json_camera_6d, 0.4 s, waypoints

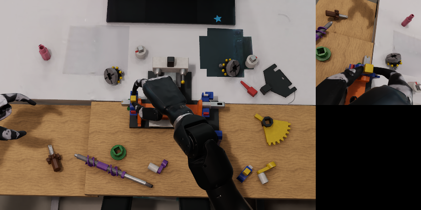R -60 -15 1076, -71 14 69, -11 -99 9, 13, tips 10 95 161, 10 135 175, -5 101 117, -19 108 113, -38 117 111. L -296 33 984, 81 33 48, 26 -94 21, 59, tips 9 93 160, 11 171 162, 26 112 111, 34 109 111, 57 108 108. Camera 1117, 0 -35 -94
{"right": {"position": [-0.060, -0.015, 1.076], "rotation": [-0.700, 0.013, -0.714, -0.110, -0.990, 0.091], "gripper": 0.013, "thumb": [0.010, 0.095, 0.161], "index": [0.010, 0.135, 0.175], "middle": [-0.005, 0.101, 0.117], "ring": [-0.019, 0.108, 0.113], "little": [-0.038, 0.117, 0.111]}, "left": {"position": [-0.296, 0.033, 0.984], "rotation": [-0.522, 0.042, 0.852, 0.263, -0.942, 0.207], "gripper": 0.059, "thumb": [0.009, 0.093, 0.160], "index": [0.011, 0.171, 0.162], "middle": [0.026, 0.112, 0.111], "ring": [0.034, 0.109, 0.111], "little": [0.057, 0.108, 0.108]}}

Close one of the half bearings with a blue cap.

{"right": {"position": [-0.059, -0.013, 1.078], "rotation": [-0.706, 0.013, -0.708, -0.113, -0.989, 0.095], "gripper": 0.032, "thumb": [0.010, 0.093, 0.162], "index": [0.010, 0.141, 0.177], "middle": [-0.005, 0.101, 0.117], "ring": [-0.019, 0.108, 0.113], "little": [-0.038, 0.117, 0.111]}, "left": {"position": [-0.296, 0.033, 0.984], "rotation": [-0.521, 0.042, 0.852, 0.262, -0.943, 0.206], "gripper": 0.064, "thumb": [0.009, 0.094, 0.160], "index": [0.011, 0.170, 0.162], "middle": [0.026, 0.113, 0.111], "ring": [0.034, 0.109, 0.111], "little": [0.057, 0.108, 0.108]}}
